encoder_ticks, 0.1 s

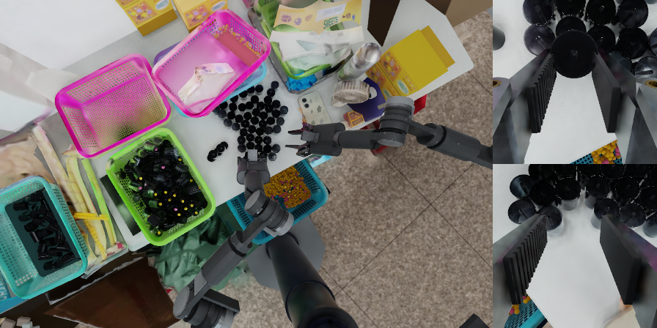R joints -42 51 38 -99 62 70 -5, 545 -203 112, 34 41 -84, 77 -64 0, 39. L joints -128 -113 154 -68 -11 87 -41, 560 -63 88, 33 -17 -93, -46 -89 0, 27. Camera 513 -21 975, 4 -1 -100, -47 -88 0
1575,2626,2483,923,2758,2842,1993,39,592,767,3796,1270,1925,3041,1584,27

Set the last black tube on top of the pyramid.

1575,2626,2483,923,2758,2842,1993,40,592,770,3796,1271,1925,3039,1586,22
